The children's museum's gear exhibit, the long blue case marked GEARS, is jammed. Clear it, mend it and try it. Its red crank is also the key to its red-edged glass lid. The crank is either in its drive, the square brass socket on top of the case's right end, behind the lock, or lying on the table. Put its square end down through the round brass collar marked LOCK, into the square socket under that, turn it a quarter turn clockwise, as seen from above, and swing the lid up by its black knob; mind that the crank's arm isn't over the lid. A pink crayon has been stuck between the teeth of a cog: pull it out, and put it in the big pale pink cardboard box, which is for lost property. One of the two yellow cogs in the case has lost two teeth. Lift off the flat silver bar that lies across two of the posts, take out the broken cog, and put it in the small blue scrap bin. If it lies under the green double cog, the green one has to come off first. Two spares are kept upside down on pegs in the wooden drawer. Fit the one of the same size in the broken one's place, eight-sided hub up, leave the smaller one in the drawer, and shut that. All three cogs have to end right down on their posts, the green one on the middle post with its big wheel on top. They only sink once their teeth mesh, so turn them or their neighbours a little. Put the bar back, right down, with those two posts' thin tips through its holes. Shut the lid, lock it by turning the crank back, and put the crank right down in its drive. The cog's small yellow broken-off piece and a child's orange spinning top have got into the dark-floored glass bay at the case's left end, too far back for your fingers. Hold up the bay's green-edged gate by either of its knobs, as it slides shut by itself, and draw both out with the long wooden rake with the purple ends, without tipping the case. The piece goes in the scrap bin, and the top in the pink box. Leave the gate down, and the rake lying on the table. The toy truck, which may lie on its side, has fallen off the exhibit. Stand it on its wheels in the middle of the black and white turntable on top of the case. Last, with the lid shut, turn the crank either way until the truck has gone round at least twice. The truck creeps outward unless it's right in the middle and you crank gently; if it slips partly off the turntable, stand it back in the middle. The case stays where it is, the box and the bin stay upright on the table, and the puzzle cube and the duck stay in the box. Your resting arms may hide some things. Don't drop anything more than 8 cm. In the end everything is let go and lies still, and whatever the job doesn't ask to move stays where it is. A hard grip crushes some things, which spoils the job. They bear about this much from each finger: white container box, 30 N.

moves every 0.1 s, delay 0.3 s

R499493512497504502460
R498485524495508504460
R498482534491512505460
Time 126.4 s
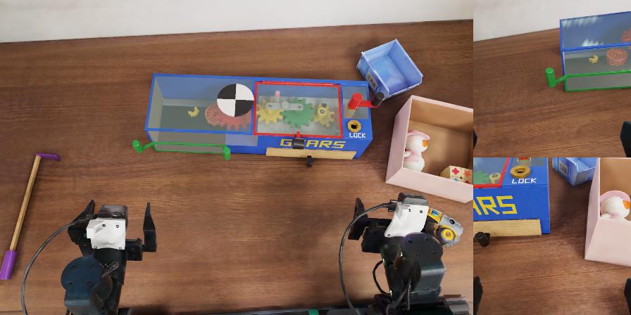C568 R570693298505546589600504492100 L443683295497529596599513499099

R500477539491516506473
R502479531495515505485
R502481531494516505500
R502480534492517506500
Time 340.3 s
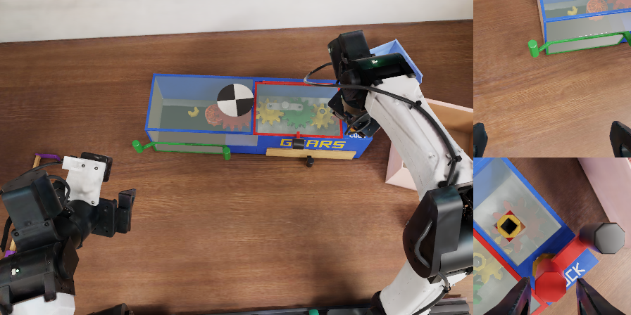C568 R562689341527594522570496429033 L441673299514572568598500480085

R499501504503500501500
R499501505
R499500505
R499498504
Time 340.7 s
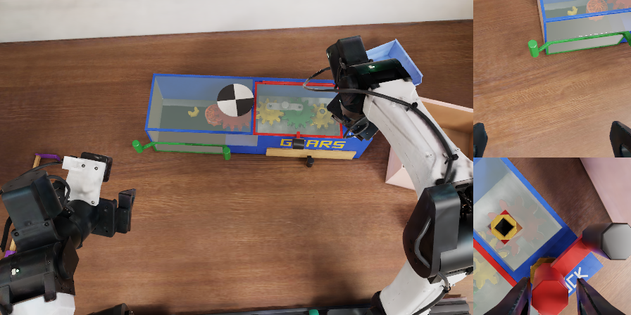C568 R562691341527594523570497429033 L441673299514572568598500480085

R499498503
R499498503
R499498503
R499497504
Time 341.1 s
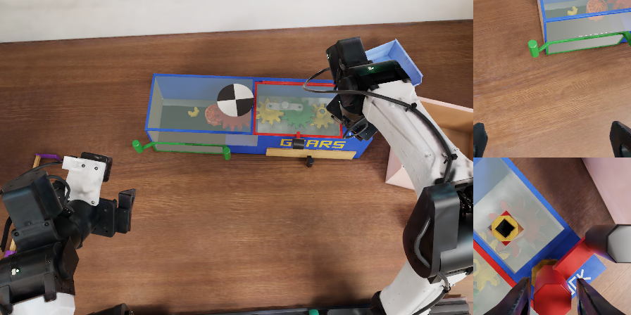C568 R562691341527593523570497429033 L441673299514572568598500480085

R500497503
R500497502
R500497502
R500498501
R499498501
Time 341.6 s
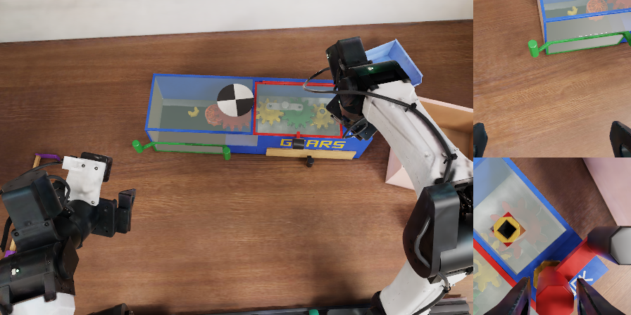C568 R562691342527593524570498429033 L441673299514572568598500480085

R499498501
R499498500
R499498500
R499498500
R499498500
R499498500
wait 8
R500498500500500500476
R500498500501500500476
R500499501501500500489
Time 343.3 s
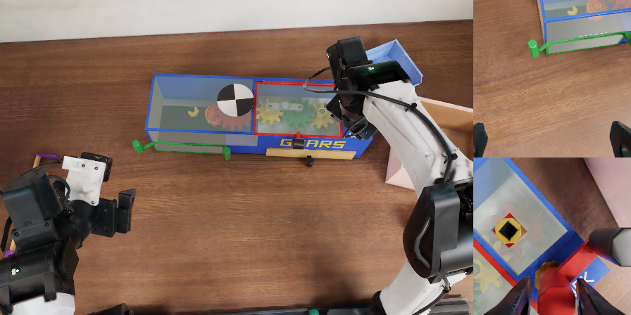C568 R562691342527593524570499428033 L441673299514572568598500480085

R500500501500500500490
R500500501500500500490
hold
hold
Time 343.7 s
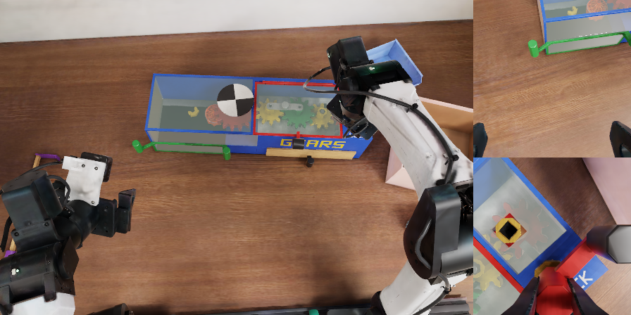C568 R562691342527593525570499428020 L441673299514572568598500480085

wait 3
R497499501500493502490
R494498500501485503490
R494499500501478503490
R494501500501474502490
R494502500501472501490
R494503500500471501490
R494505500500470501490
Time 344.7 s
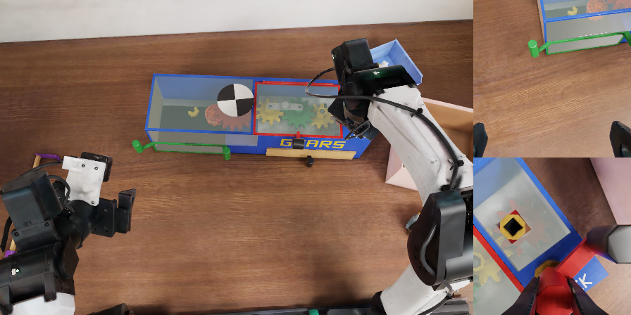C568 R562691342522593529580500439020 L441673299514572568598500480085

R494506500500469501490
R494506500500469501490
R494507500500469501490
R493507500500469500490
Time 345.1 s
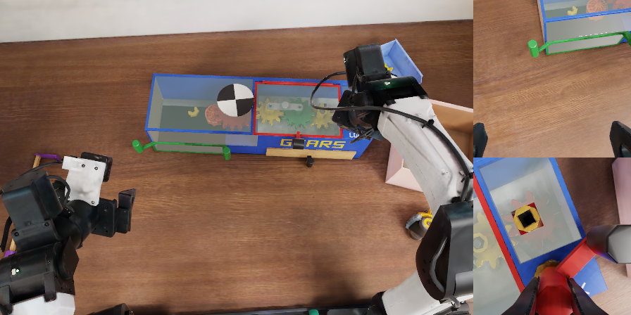C568 R562691342514593534591501459020 L441673299514572568598500480085

R493508500500469500490
R493508500499469500490
R493508500499469501490
R493509502498469501490
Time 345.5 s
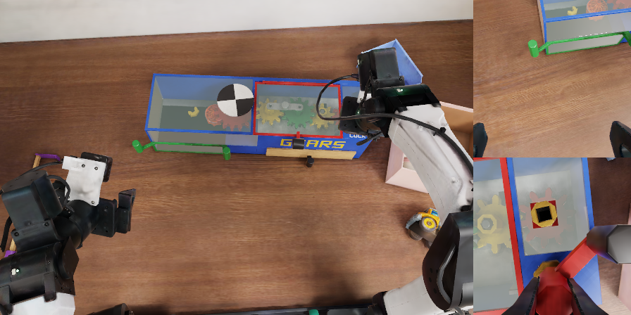C568 R562691342505593538599501486020 L441673299514572568598500480085

R493510504497468502490
R493509504498468502490
R493508504498468502490
R493506503499469502490
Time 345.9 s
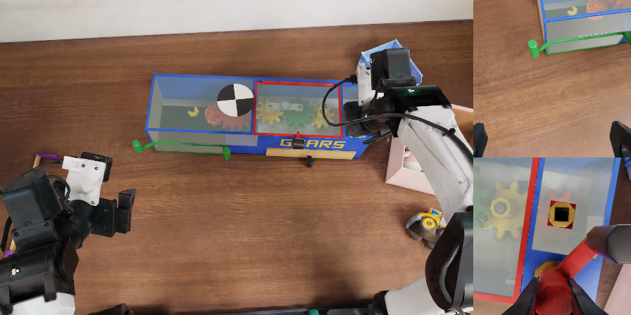C568 R561691342495593537599500513020 L441673299514572568598500480085

R493505503500469502490
R493503503500469502490
R493501503500469502490
R495502501500471501490
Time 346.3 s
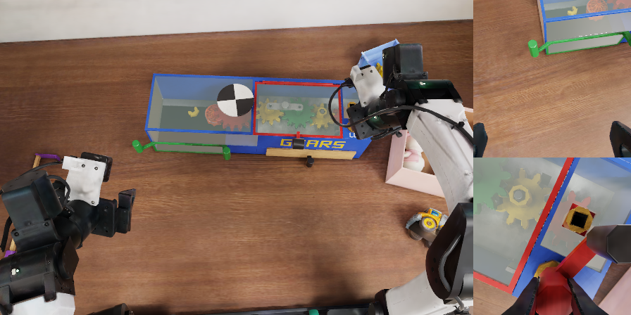C568 R561691343483593533590501543020 L441673299514572568598500480085

R498502499501472500490
R498502499501480501490
R498502500500487501490
R498503500499493501490
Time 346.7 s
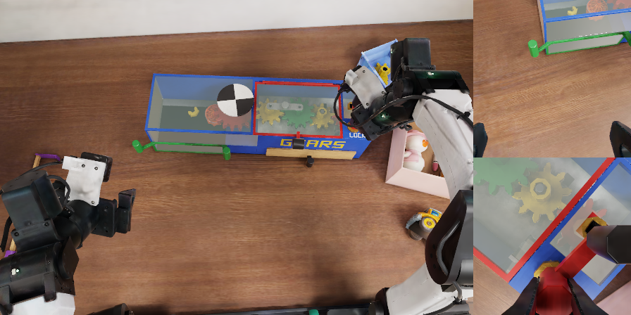C568 R561691343476593527576500565020 L441673299514572568598500480085

R498503501499494501490
R498503501499495501490
R498503501499495501490
R498503500499496501490
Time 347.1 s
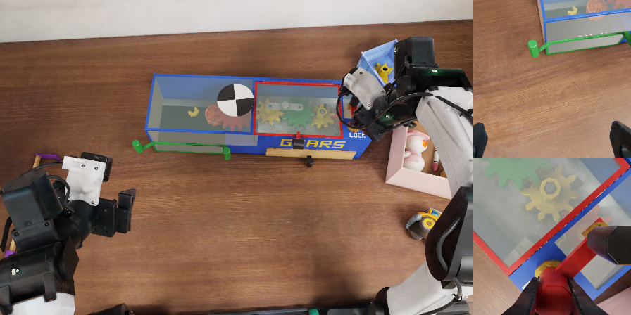C568 R561691342474593526571500570020 L441673299514572568598500480085

R498504500500497501490
R498503500
R498504500
R498504500
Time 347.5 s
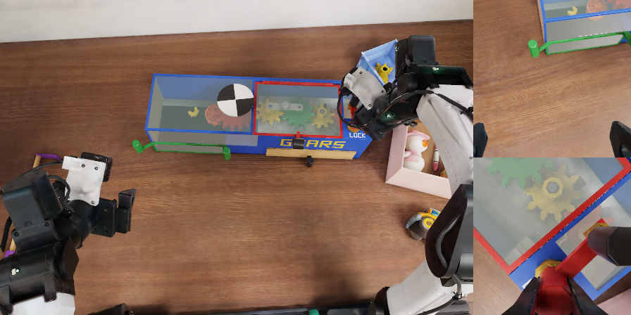C568 R561691342473593525569501572020 L441673299514572568598500480085

R498503500
R498500498501502501490
R498497497503506502490
R498496497503508503490
R498495497503510504490
R498486499502510504490
R498476501502509504490
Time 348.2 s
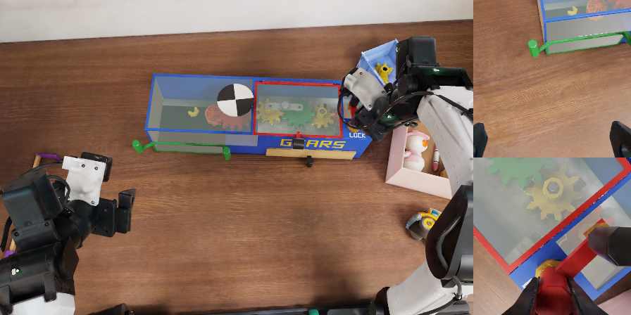C568 R561691342473593526569500572020 L441673299514572568598500480085

R498470502502508503490
R498467502503507503490
R499470502502506503490
R499472502500506502490
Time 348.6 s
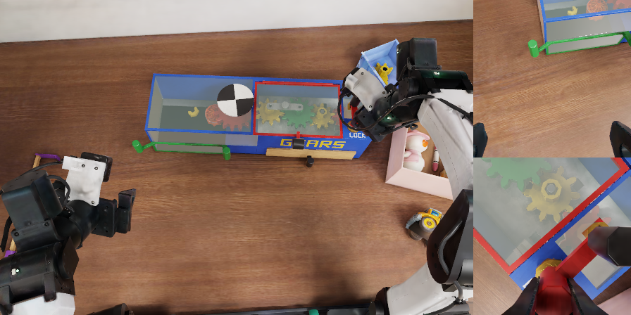C568 R561689342473592527571500571020 L441673299514572568598500480085

R499478502500506502490
R500488501500506501490
R501497498498506501490
R501498497498506501490
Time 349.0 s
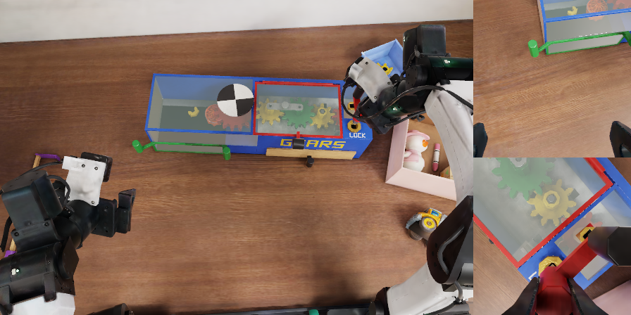C568 R560681343472592529570499571020 L441673299514572568598500480085

R501498497498506501490
R500497498498506501490
R501497498499506501490
R501497499500505501490
R501497500500504500490
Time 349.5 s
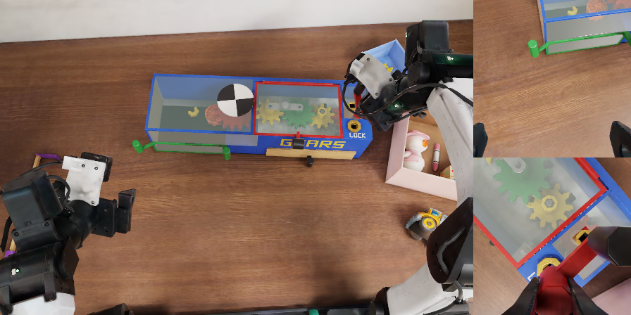C568 R560681343472592528571500570020 L441673299514572568598500480085

R501497500
R501497500
R502497500
R501497500
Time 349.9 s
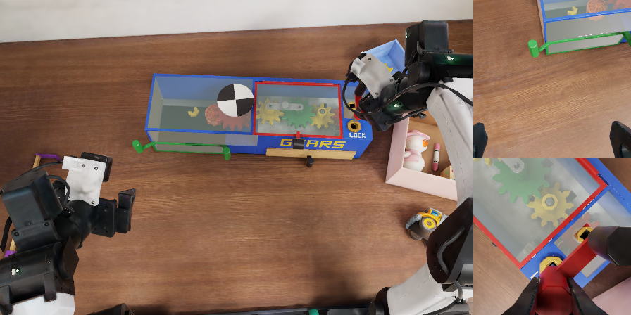C568 R560681343472592528574502567020 L441673299514572568598500480085

R501497500
R501497500
R500497500
R500497500
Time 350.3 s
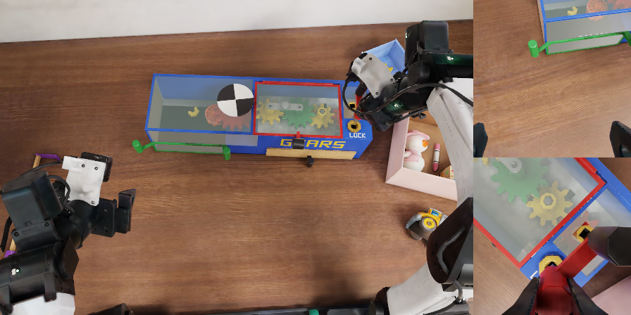C568 R561681343472592528575502567019 L441673299514572568598500480085

R500498500
hold
hold
hold
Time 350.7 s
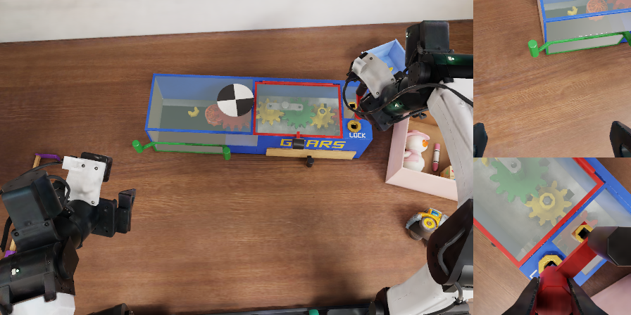C568 R561680343473592528575502567019 L441673299514572568598500480085

hold
R500501509499496499490
R501502517499494499490
R501505521498493498490
R501515518497494499490
R500516514497495499490
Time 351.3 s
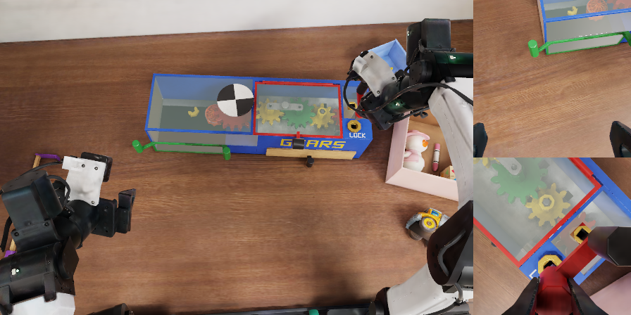C568 R561677345473591531573499568020 L441673299514572568598500480085

R500513513498496499490
R500510512499496499490
R501512511498497500490
R501513510498497500490
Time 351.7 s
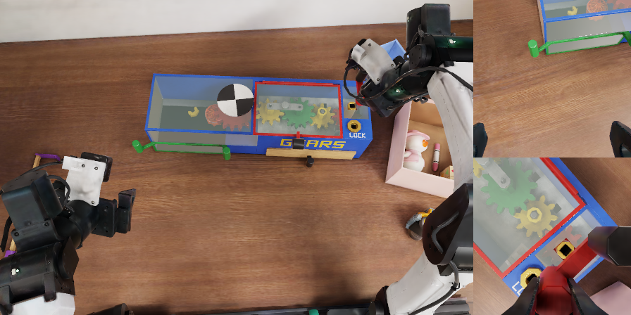C568 R561677350473591530570497571020 L441673299514572568598500480085

R500514511498497500490
R499513510498497500490
R499513507497498500490
R499513505497499500490
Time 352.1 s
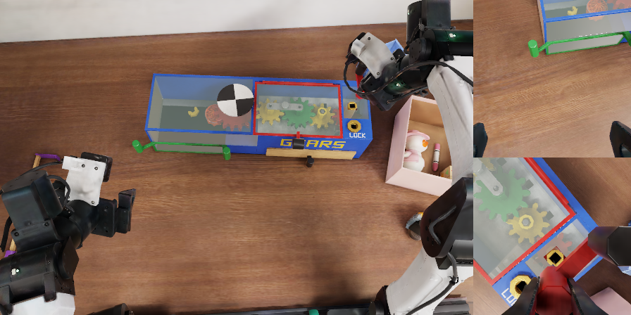C568 R561677353473591532569495572020 L441673299514572568598500480085

R499514503496499500490
R500514503496499500490
R500514503496499500490
R500515502496499500490
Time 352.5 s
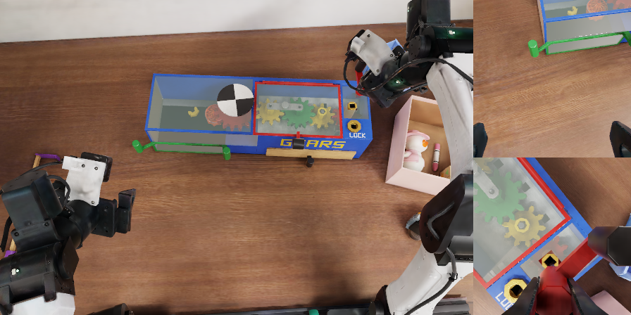C568 R562677354473591532568494573020 L441673299514572568598500480085

R500513500496499501490
R500507499
R499502499
hold
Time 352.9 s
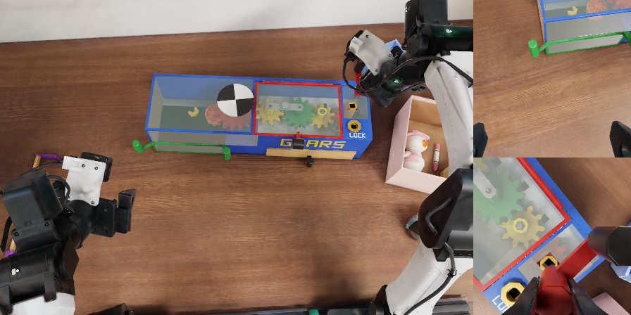C568 R562680355473591530568496574020 L441673299514572568598500480085

hold
R499505500
R499509500
R499510499
R499514497
R499516496497501501490
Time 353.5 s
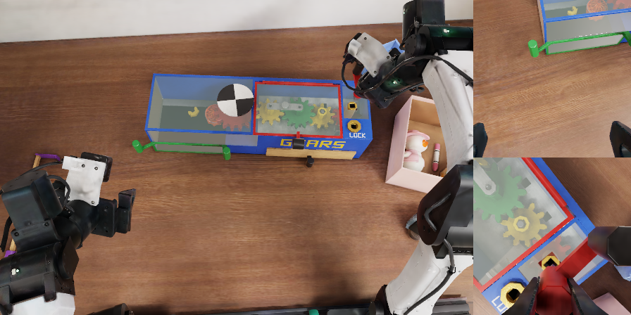C568 R561680356473591530567496574020 L441673299514572568598500480085

R499516496
R499517495497501501490
R499518495497501501490
R499515495497501501490
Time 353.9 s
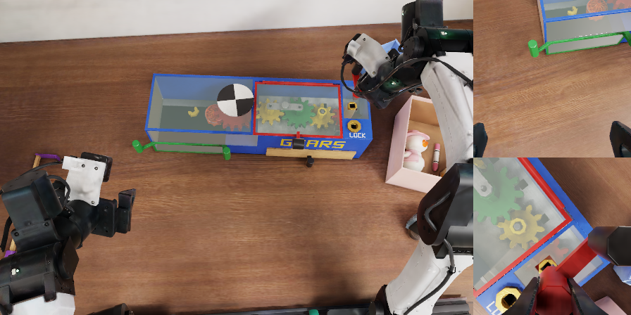C568 R561682356473591530567496574020 L441673299514572568598500480085

R499511496
R500509496
R499509496
R499509496
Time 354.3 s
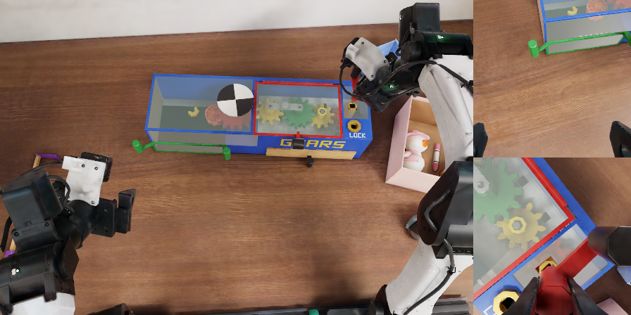C568 R561684356473592530567496574020 L441673299514572568598500480085

R500509496
R500507497
R500504498
R500502499
hold
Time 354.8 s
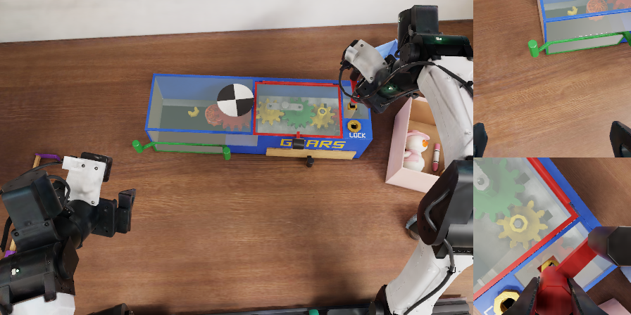C568 R561686355472592528567497574020 L441673299514572568598500480085

hold
hold
R500503500
R500506500498500500490
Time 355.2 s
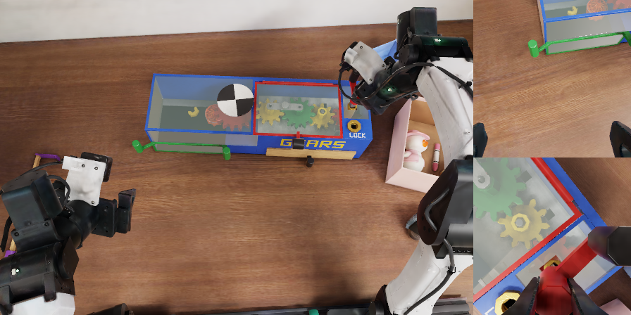C568 R561687355472592528567498574020 L441673299514572568598500480085

R500509500
R500511500496500500490
R500512499496500500490
R499510500
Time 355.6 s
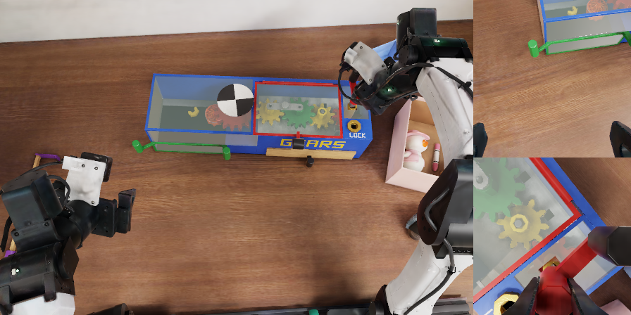C568 R561687355472592528568498574020 L441673299514572568598500480085

R499507499
R499508499
R499507499
R499504499
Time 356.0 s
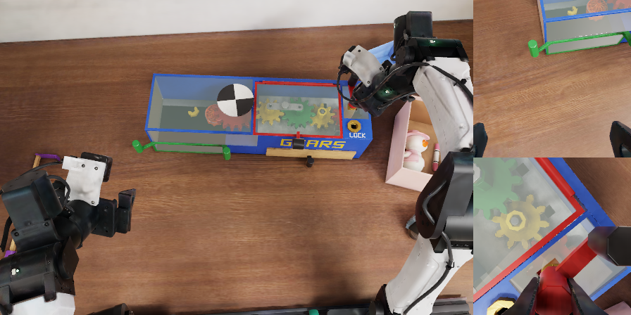C568 R562691355472593525568500573020 L441673299514572568598500480085

R499502499
R499502499
R499502499
R499502499
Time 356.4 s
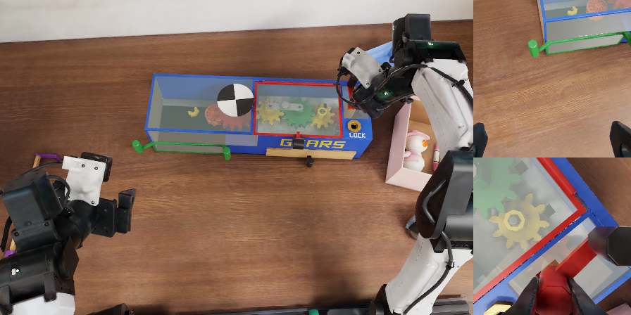C568 R562692355472593525568500573020 L441673299514572568598500480085

R499502499
R499502499
R500502499
R500502499
R500502499
R500502499
R500502499
R500502499499500500515
R500502499499500500515
R501502500499500500510
R501498501
R500494502
R500494502
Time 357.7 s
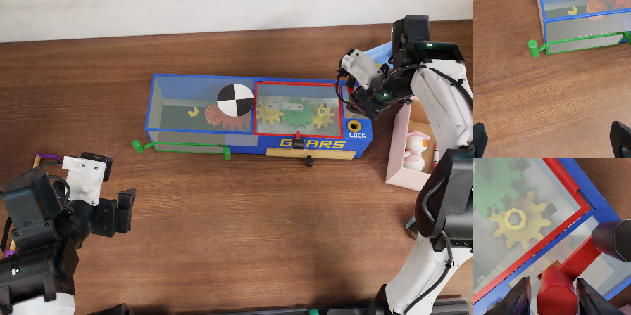C568 R561694355472593524568502573033 L441673299514572568598500480085

R500493502
R500493502
R500493502
R500494503
R501494503
R501494502
R500495502
R500496501
R500497501
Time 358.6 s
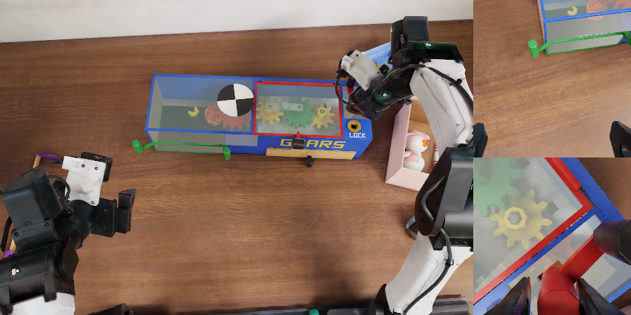C568 R561694355472593523568502573033 L441673299514572568598500480085

R500497500
R500498500
R500498500
R500498500
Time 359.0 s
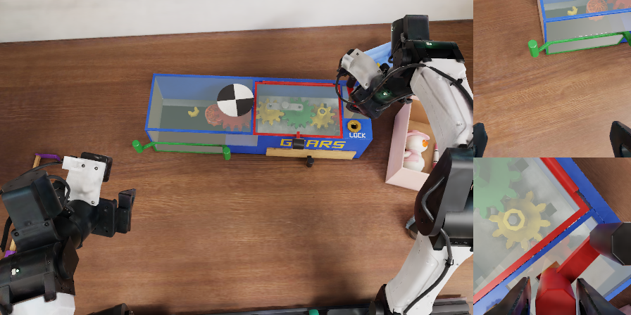C568 R561693355472593524568502573033 L441673299514572568598500480085

R500498500
hold
R500498500
R500498500
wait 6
R500493497499500500500 L489508497496500498460
R499486494498500500500 L478515495492501497460
R500481497 L470519491490502498479
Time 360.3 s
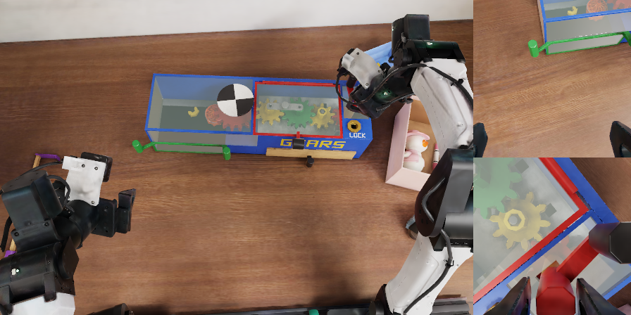C568 R561693355472593524568501573033 L441673299514572568598500480085

R500480501 L469516492492504500500
R500483502 L470509493496505503500
R500485503 L469507493496505505500
R501484505501500500500 L467509491494505505500
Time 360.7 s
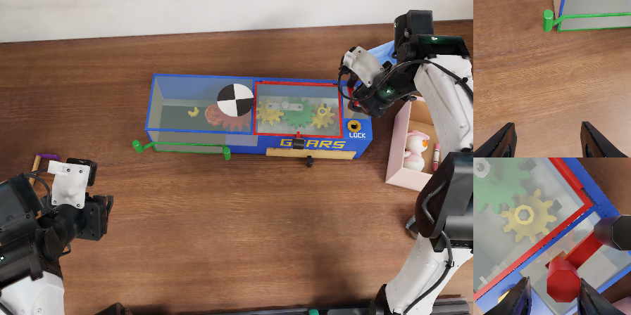C568 R561689353472593522568503573033 L433680296514580559599493487044

R501484507502500499500 L465512490493504505500
R501491506 L473507493496504505500
R501500503 L472509491495504505500
R501506502 L467510490493503505500
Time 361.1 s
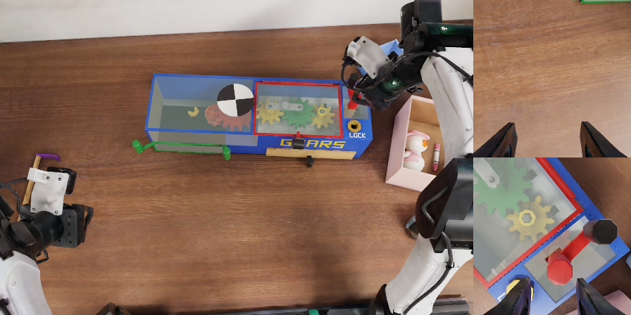C568 R562681354472593524568502573033 L422685292513585551599492488044

R501509501 L462514488491502505500
R501509501 L461515488491503506500
R501509501 L459515488491503507500
R501509501 L457515489492502507500
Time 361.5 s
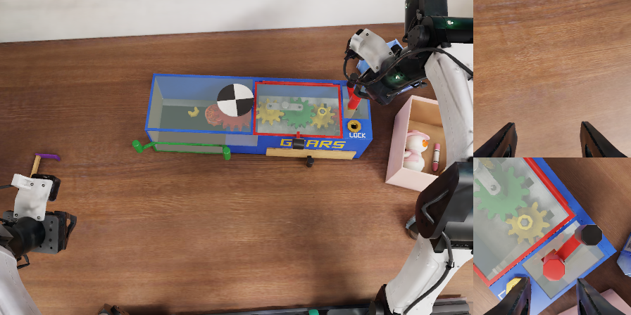C568 R562678355472592526568500573033 L411691288512590543599492489044

R501509501 L467509493495502507500
R501509501 L468510491494502506500
R501509501 L465512490492502505500
R501508501 L459517487490501505500
